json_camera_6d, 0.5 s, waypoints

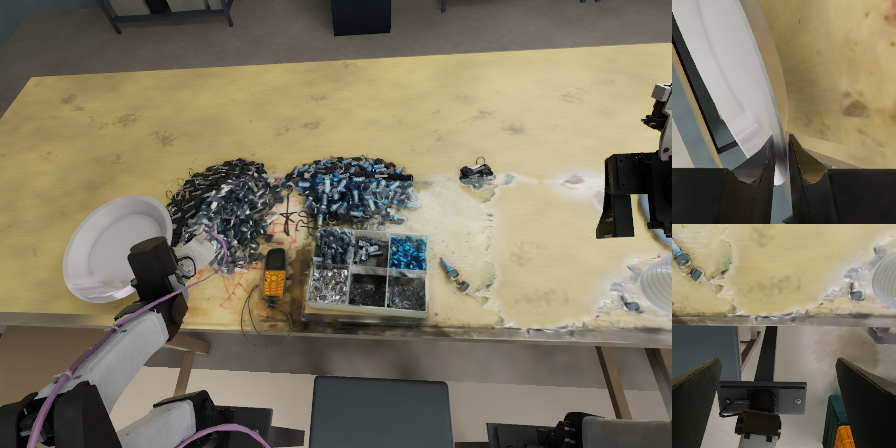R 412 5 498, 11 10 99, 99 -2 -11, 87. L -403 113 772, -51 -20 84, 54 68 49, 9. Camera 772, -10 -51 -85
{"right": {"position": [0.412, 0.005, 0.498], "rotation": [-0.012, -0.995, 0.097, 0.994, -0.023, -0.111], "gripper": 0.087}, "left": {"position": [-0.403, 0.113, 0.772], "rotation": [0.670, -0.704, 0.236, 0.541, 0.680, 0.494], "gripper": 0.009}}

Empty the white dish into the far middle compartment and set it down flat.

{"right": {"position": [0.412, 0.005, 0.498], "rotation": [-0.012, -0.995, 0.096, 0.993, -0.023, -0.112], "gripper": 0.087}, "left": {"position": [-0.439, 0.169, 0.803], "rotation": [0.641, -0.687, 0.342, 0.515, 0.715, 0.472], "gripper": 0.000}}
